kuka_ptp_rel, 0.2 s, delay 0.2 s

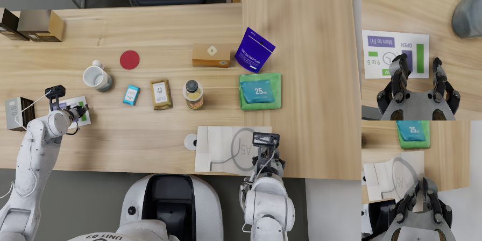R joints -113 -64 114 -140 -72 6 77, 316 -407 180, 59 -24 -77, -9 -97 23, 9. L joints 68 -65 -74 -84 60 27 -64, 487 342 32, 43 12 -89, 27 -96 1, 60. Camera 305 -200 936, 14 10 -98, 1 -99 -10

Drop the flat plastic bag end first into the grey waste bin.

R: PTP_REL {A1 -5.10, A2 1.52, A3 5.63, A4 -0.24, A5 3.51, A6 -1.10, A7 -2.97}
R: GRIP(0.0)
L: GRIP(60.1)
